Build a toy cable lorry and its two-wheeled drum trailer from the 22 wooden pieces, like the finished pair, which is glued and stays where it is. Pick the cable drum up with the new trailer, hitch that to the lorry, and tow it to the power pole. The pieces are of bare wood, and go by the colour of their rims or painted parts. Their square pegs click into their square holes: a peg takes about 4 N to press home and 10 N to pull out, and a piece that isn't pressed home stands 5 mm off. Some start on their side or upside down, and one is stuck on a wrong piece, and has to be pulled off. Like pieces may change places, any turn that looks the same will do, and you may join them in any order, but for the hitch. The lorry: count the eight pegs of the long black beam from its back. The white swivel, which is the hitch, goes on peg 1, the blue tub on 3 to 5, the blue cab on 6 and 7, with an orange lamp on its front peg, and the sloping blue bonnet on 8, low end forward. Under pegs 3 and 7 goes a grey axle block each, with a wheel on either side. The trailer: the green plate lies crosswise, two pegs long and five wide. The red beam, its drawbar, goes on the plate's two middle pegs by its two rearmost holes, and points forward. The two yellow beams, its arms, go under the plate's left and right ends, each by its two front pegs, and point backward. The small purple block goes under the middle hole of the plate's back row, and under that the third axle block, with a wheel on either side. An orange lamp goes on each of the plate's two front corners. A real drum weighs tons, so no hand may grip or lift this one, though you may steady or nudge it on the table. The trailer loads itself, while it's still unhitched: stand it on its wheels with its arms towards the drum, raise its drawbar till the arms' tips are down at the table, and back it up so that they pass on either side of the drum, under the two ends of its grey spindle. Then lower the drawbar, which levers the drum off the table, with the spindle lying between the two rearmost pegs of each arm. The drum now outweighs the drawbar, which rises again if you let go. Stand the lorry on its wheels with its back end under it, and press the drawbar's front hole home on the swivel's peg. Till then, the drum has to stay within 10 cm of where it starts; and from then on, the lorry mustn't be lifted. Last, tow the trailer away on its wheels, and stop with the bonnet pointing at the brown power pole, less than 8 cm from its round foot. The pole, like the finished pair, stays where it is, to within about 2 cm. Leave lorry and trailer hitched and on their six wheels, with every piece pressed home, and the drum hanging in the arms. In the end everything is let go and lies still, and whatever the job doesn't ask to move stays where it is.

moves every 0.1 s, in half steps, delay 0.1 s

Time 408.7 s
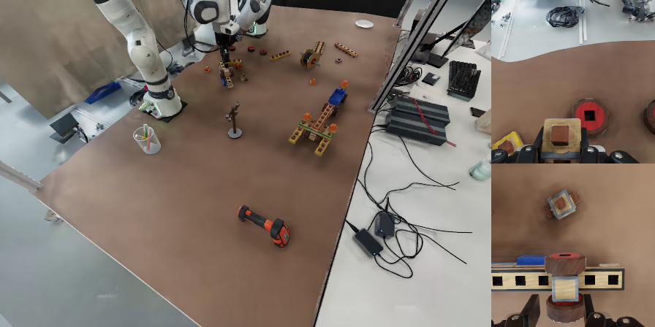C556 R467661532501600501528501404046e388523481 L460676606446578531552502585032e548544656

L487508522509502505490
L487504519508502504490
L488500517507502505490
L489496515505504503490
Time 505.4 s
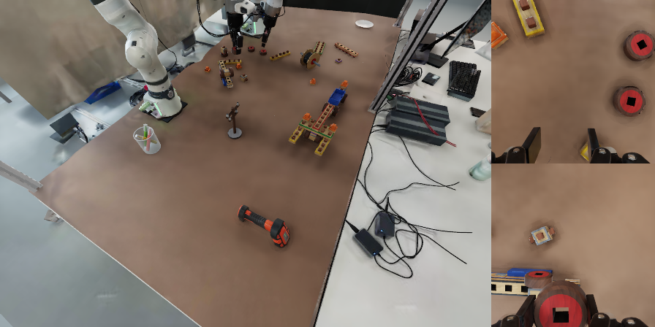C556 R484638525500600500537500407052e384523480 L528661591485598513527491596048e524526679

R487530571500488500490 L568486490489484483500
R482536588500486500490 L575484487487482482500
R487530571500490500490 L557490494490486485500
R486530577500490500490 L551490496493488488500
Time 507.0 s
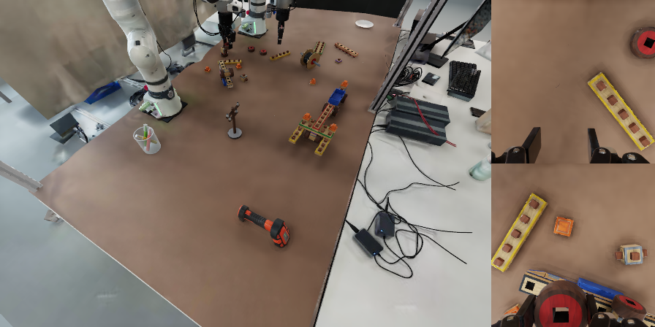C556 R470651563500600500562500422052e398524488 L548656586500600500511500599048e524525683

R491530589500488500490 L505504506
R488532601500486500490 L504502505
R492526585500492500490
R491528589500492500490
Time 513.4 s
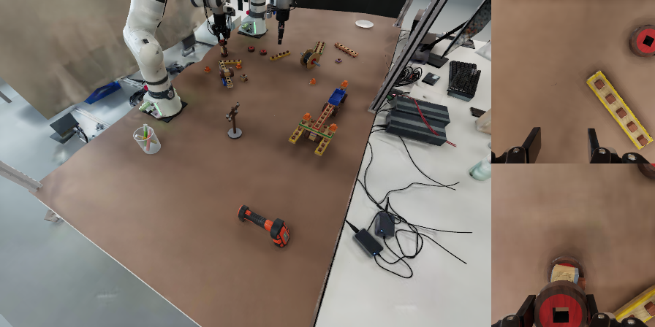C556 R456671615501600501584500446052e429546514 L549657587501600500510500599048e524525684

R510516518
R510514518
R510514518
R508514516
R508516516
R507514515
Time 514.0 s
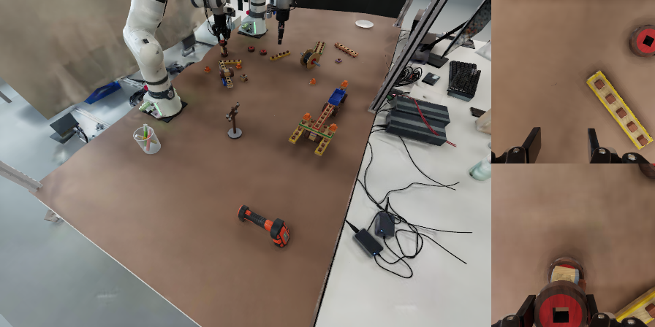C556 R457672616501600500584499446052e429547515 L549657587501600500510500599048e524525684

R506512510
R505508506
R504504505
R503504503
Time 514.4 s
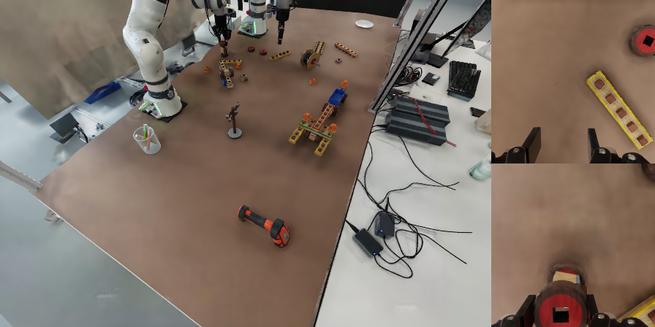C556 R457673617501600500584500446052e430548516 L549657587501600500510500599048e524525684

hold
hold
hold
hold
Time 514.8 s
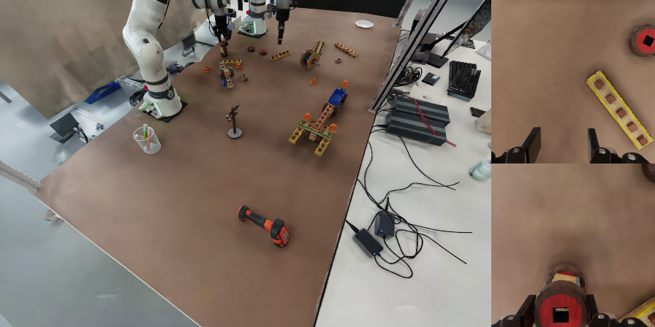C556 R458674617501600500584499446052e431549517 L549657587501600500510500599048e524525684

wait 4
R500500500
hold
R500502500
hold
hold
hold
R498504501
hold
hold
hold
R501502502
hold
R501504502
R501504502
R500506503
R500506503
R500506503
R500506503
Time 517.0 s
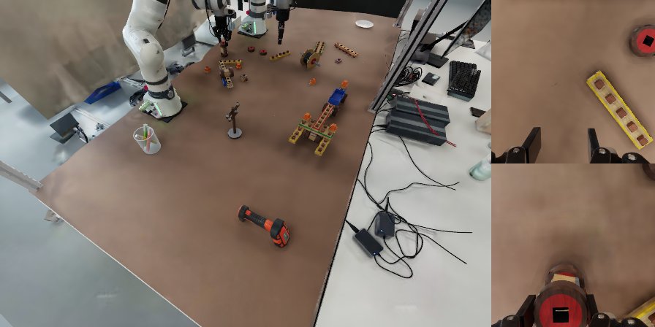C556 R458675617501600499584499446052e431549517 L549657587501600500510500599048e524525684

R500504503
hold
hold
hold
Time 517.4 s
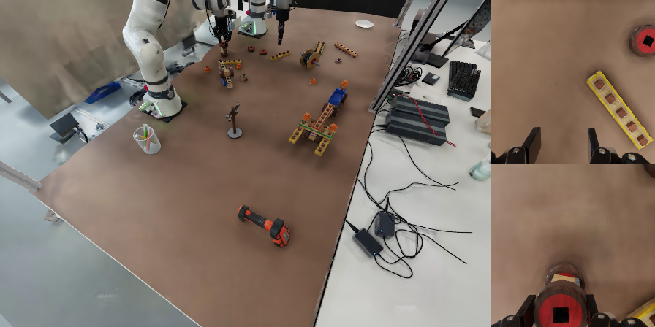C556 R458675617501600499584499446052e431549517 L549657587501600500510500599048e524525684

hold
hold
hold
R500502500
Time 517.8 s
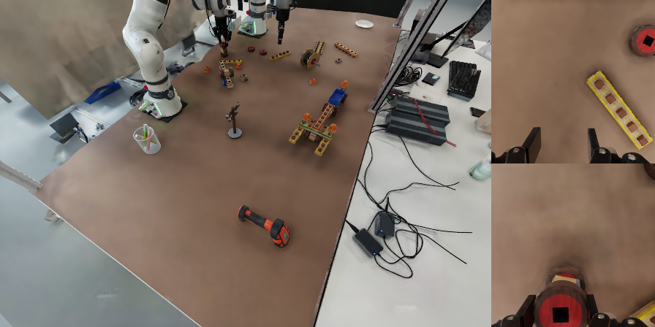C556 R458675618501600500584499446052e431549517 L549657587501600500510500599048e524525684

R500504500
R500506500
R499506498
R499506498
R499508498
R499512498500500503490
R497518497
R496524495
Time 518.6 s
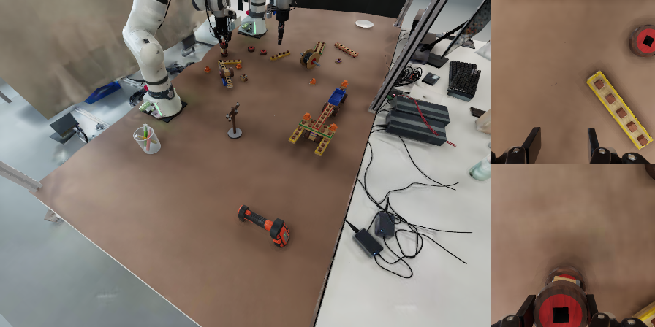C556 R458676618501600500584499446052e431550518 L549657587501600500510500599048e524525684

R496528495
R495530494
R494532492498500504490
R494536492
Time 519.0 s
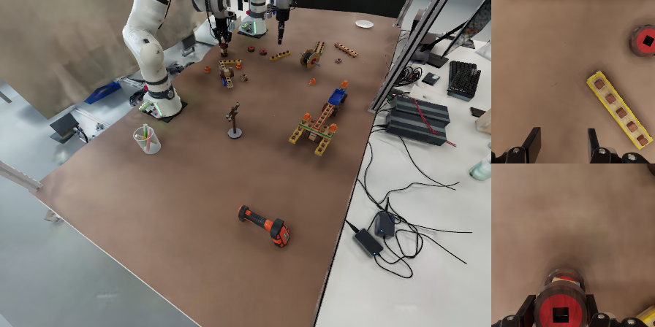C556 R458677618500600500584500446052e432550518 L549657587501600500510500599048e524525684

R492542491
R492542491
R492542491
R492542491
R492542491
R494534492
R495526494
R495520494498500501490
R496512495
R497506497
R500500497
R499496496
R499492496
R499490496
R499486496
R499486496
R499486496
R498488494
R496488493
R495490494
R496490493
R496490493
R496490493
R495490494
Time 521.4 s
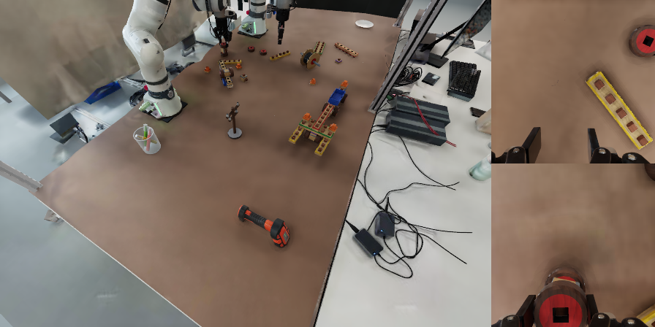C556 R458676618501600500584499446052e431550518 L549657587501600500510500599048e524525684

R495492494
R496494495
R499498496
hold
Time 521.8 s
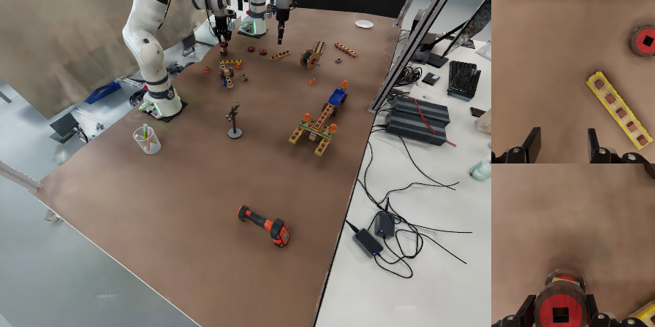C556 R457675618500600499584499445052e431549518 L549657587501600500510500599048e524525684

R500502497
hold
hold
hold
R499504498
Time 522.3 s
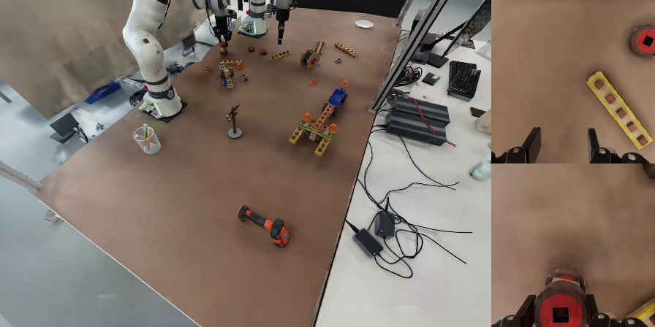C556 R458675617500600499584500446052e431549517 L549657587501600500510500599048e524525684

R497504500
R497504500
hold
hold
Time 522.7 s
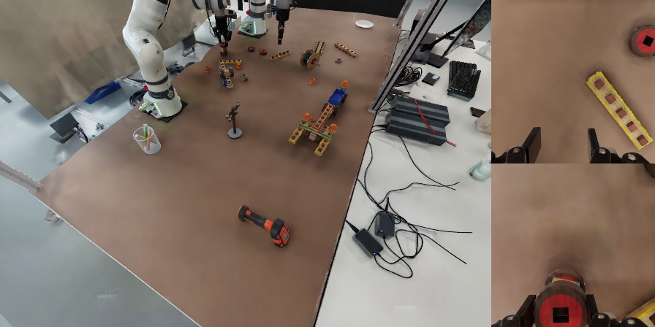C556 R458675617500600499584500446052e431549517 L549657587501600500510500599048e524525684

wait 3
R500500500
hold
R500482500
R500466500
R502440490505502503490
R506416476509506505490
R507428471508504504490
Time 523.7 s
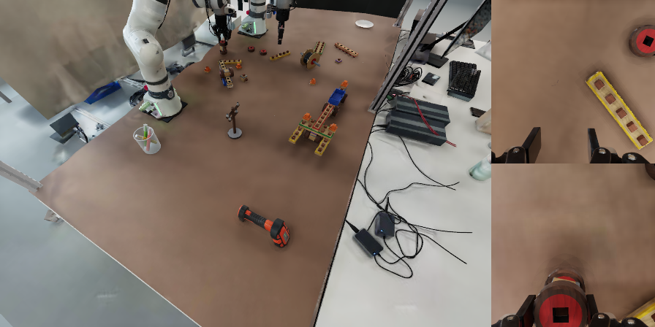C556 R457672618498600501584503445052e431548515 L549657587501600500510500599048e524525684

R513430447512510505490
R512436433519516510490
R510450437520516509490
R515446428523518509490
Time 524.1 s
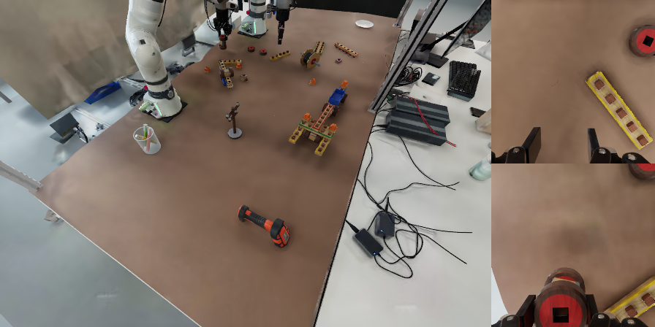C556 R459661612490599511579514440052e428540506 L549657587501600500510500599048e524525684

R514442423526518509490
R510448434522516508490
R515444428522518508490
R515440425523520509490
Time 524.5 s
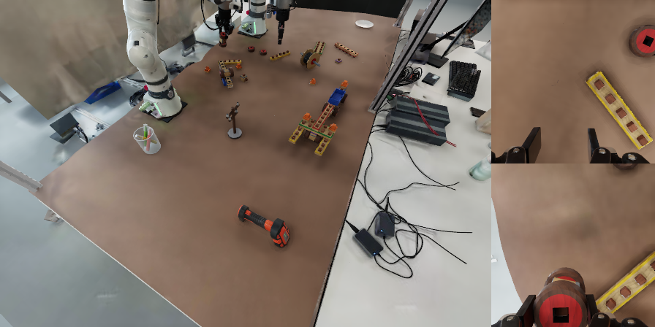C556 R461654604483596524572529436052e422533496 L549657587501600500510500599048e524525684

R513446437522518508490
R519444429520518509490
R519440426520518509490
R513446434516516510490
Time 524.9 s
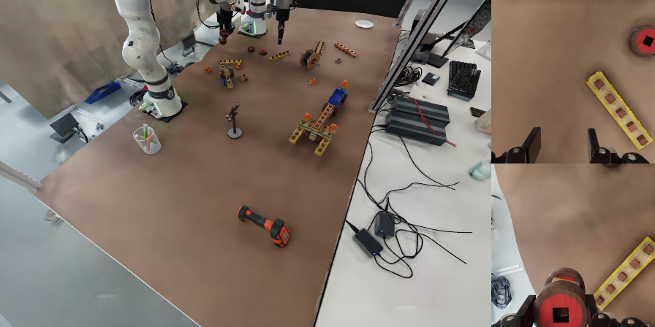C556 R462647596478590537563542435052e414528490 L549657587501600500510500599048e524525684

R513440432516516513490 L489492499498504501507
R512434430518516516490 L477484498496508501507
R510440440517514514490 L473480496494508502505
R515432430520514517490 L451464494488516502500
